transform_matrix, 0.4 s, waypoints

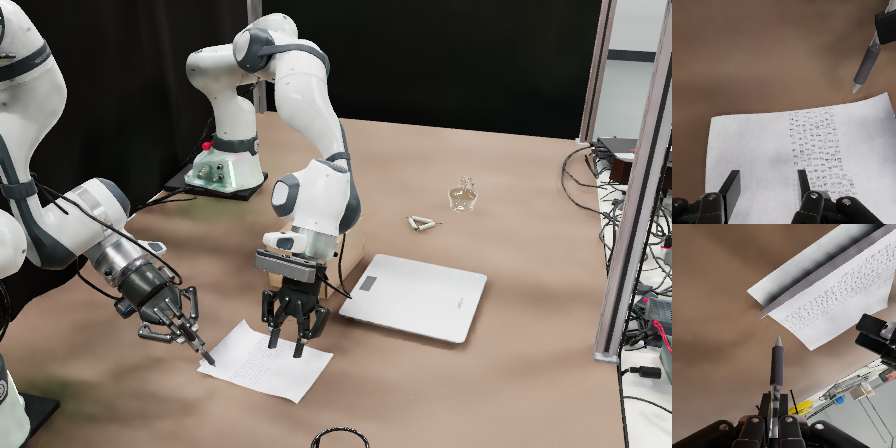R 268 -292 94, 80 -25 -55, 52 75 41, 9. L 400 -199 43, -12 -50 -86, -97 24 -1, 52. Camera 779 -1181 852, -24 85 -46, 96 28 0
right matrix: -0.315 0.517 0.796 0.268 0.610 0.753 -0.247 -0.292 -0.727 0.408 -0.552 0.094; gripper: 0.009
left matrix: -0.215 -0.970 -0.116 0.400 -0.834 0.244 -0.495 -0.199 0.508 -0.009 -0.861 0.043; gripper: 0.052

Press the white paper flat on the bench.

right gripper: 0.000
left matrix: -0.214 -0.969 -0.124 0.399 -0.837 0.247 -0.489 -0.198 0.504 -0.001 -0.864 0.052
